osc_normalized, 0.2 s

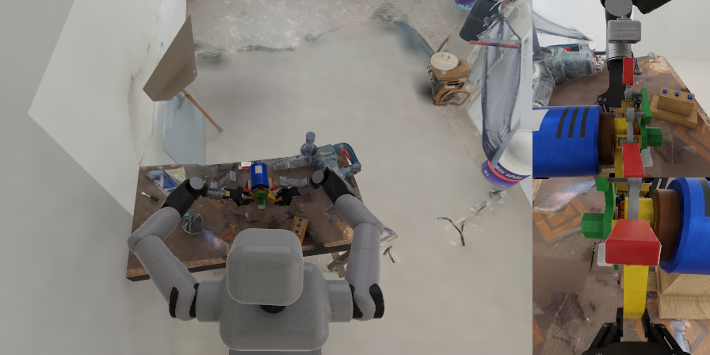R 504 -15 57, -6 74 -66, 100 9 1, 21. L 490 101 110, 8 -86 -51, -100 -9 -1, 21. Camera -120 -3 1292, 52 3 -85, 1 -100 -3

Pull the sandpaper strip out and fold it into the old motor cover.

[0.004, -0.014, -0.025, 0.000, 0.000, 0.000, 0.71, -0.002, -0.013, 0.028, 0.000, 0.000, 0.000, 0.72]
